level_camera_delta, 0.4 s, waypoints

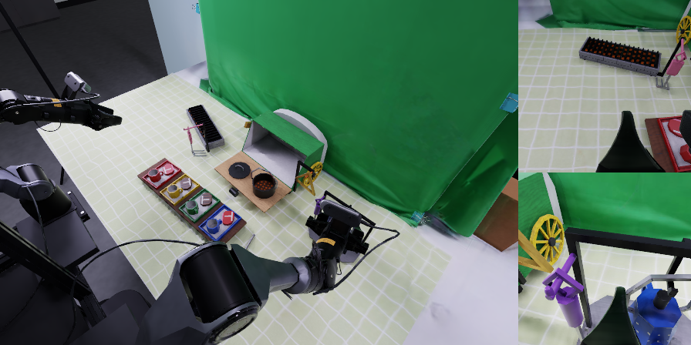R 216 599 366, 49 40 78, 85 -1 -53, 57. L -415 483 637, 59 56 58, 70 0 -71, 44. Camera 698, 0 75 66, 100 0 0

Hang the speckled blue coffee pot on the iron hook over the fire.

R499502500500499500492 L500502501499501501501
